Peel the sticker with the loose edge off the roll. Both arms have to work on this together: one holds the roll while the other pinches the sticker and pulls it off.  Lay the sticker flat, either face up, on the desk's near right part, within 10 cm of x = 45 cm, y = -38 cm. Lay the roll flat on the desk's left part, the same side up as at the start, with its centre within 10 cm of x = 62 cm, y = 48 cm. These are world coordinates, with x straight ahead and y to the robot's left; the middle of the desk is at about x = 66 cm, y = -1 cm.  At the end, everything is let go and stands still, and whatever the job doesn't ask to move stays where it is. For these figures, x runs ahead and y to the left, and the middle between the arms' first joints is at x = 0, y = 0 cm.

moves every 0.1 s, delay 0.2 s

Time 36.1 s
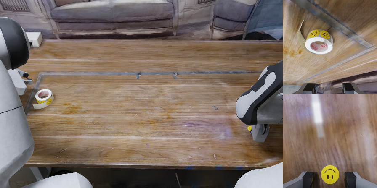C546 R603710408501600500517500598039e596565344 L389683448567559546443501582034e417579354

R514455495
R516449493
R513453491
R509459488
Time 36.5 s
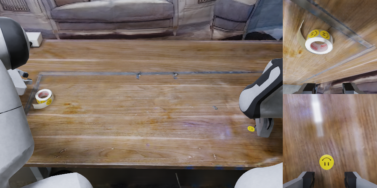C546 R608702409502600499519500598039e595562339 L389683448567559546443501582034e417579354

R504470488
R500479488
R498488489
R497493490
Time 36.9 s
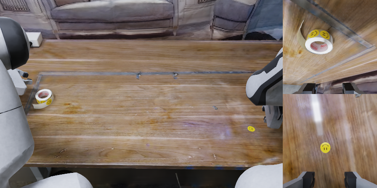C546 R611692409502600500519500598039e594557333 L389683448567559546443501582034e417579354

R497495490
R497496491
R497495492
R498495493
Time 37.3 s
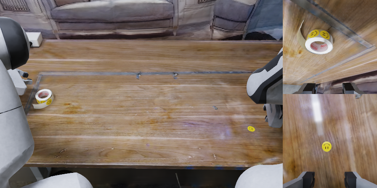C546 R611691408502600499519500598039e593556331 L389683448567559546443501582034e417579354

R498496495
R499497497
hold
hold
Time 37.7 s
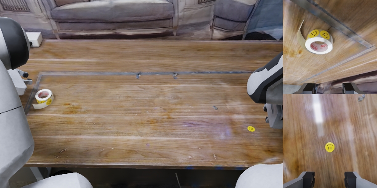C546 R610690406500600500517500598039e592555330 L389683448567559546443501582034e417579354

hold
R500502501
R500502501
R500502501
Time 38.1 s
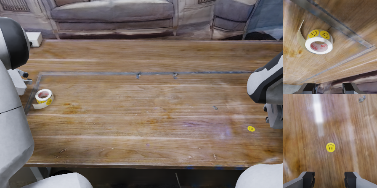C546 R610690406501600500517500599039e592555329 L389683448567559546443501582034e417579354

R500502501
R500502501
R500502501
R500502501
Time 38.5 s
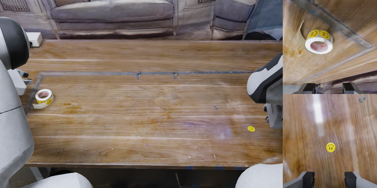C546 R610690406501600500517500599039e592555329 L389683448567559546443501582034e417579354

R500502501
R500502501
R500502501
R501501502
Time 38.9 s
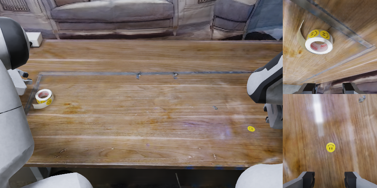C546 R610690406501600500517500599039e592555329 L389683448567559546443501582034e417579354

R501501502
R501501502
R501500502
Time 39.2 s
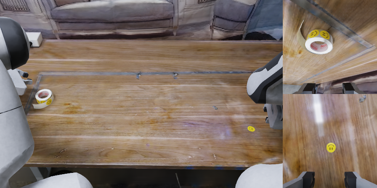C546 R610690406500600499517501599039e592555329 L389683448567559546443501582034e417579354

R501500502
R501500502
R501500502
done
